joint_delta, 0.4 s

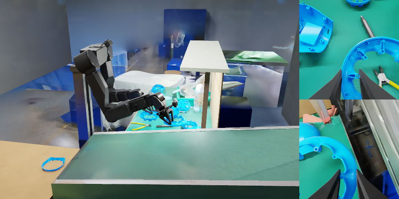R joints -27 5 -1 -85 7 -22 80, 539 -305 139, 52 -26 -82, -44 -90 1, 27. L joints 8 2 -41 99 -7 31 -69, 396 -8 78, 63 -11 -77, -17 -99 0, 29. Camera 562 -1766 818, -10 93 -34, 99 10 0

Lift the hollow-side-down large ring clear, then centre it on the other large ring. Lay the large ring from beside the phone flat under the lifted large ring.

R458495499572486502474473 L559518455440566468522471
